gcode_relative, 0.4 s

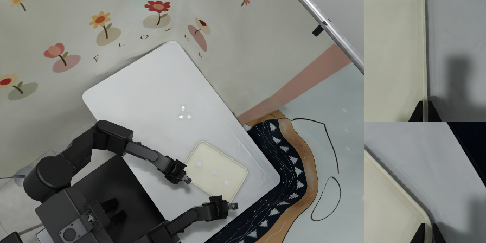R 468 -296 21, 55 -27 -79, -43 -90 1, 7. L 378 -79 23, 20 -58 -79, -94 -34 1, 5. Camera 389 -47 1421, 10 14 -99, 81 -59 0

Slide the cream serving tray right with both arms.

T1 G91 G1 X14.0 Y-9.7 Z0.3 A0.0 B0.0 C0.0 S2.6
T2 G91 G1 X14.3 Y-8.9 Z0.1 A0.0 B0.0 C0.0 S0.0
